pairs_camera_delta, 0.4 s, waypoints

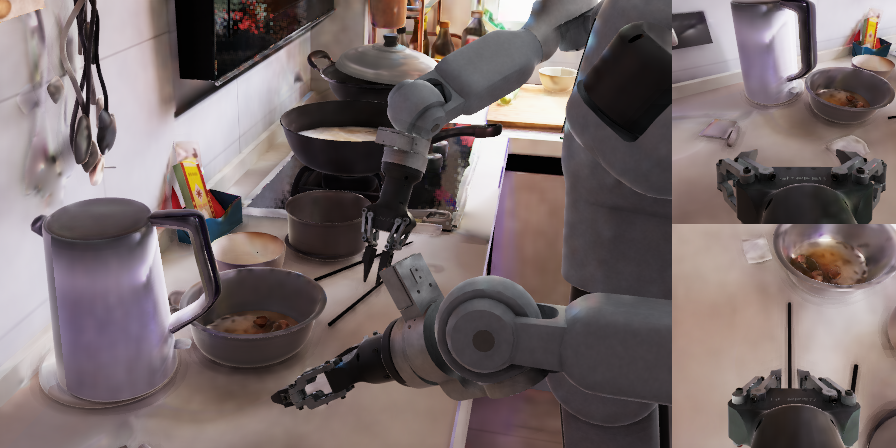R 60 89 1351, -27 96 -5, -85 -22 49, 20. L -38 180 944, -61 29 74, 68 -30 67, 102. Camera 655, 1 -92 -40

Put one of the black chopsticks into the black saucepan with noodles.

R: position x=-6 y=+26 z=+5 rotation rx=+0.4 ry=-0.5 rz=-0.3 grip=+1
